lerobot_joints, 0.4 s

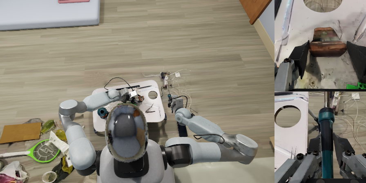R joints -68 11 4 124 85 -15 37, 442 -322 108, 70 3 -71, 5 -100 0, 19. L joints -9 -62 76 -73 -60 8 21, 514 -90 12, 16 -72 -67, -98 -21 0, 57. Camera -80 -25 1319, 45 -3 -89, -8 -100 -1
{"right_j1.pos": -67.6, "right_j2.pos": 11.5, "right_j3.pos": 4.0, "right_j4.pos": 124.2, "right_j5.pos": 85.4, "right_j6.pos": -15.1, "right_j7.pos": 37.0, "right_grip.pos": 21, "left_j1.pos": -8.8, "left_j2.pos": -62.2, "left_j3.pos": 76.4, "left_j4.pos": -73.5, "left_j5.pos": -59.7, "left_j6.pos": 8.0, "left_j7.pos": 21.0, "left_grip.pos": 61}

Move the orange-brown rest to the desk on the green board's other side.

{"right_j1.pos": -67.6, "right_j2.pos": 11.5, "right_j3.pos": 4.0, "right_j4.pos": 124.2, "right_j5.pos": 85.4, "right_j6.pos": -15.1, "right_j7.pos": 37.0, "right_grip.pos": 0, "left_j1.pos": -9.0, "left_j2.pos": -62.0, "left_j3.pos": 76.2, "left_j4.pos": -73.8, "left_j5.pos": -59.9, "left_j6.pos": 8.9, "left_j7.pos": 20.9, "left_grip.pos": 17}
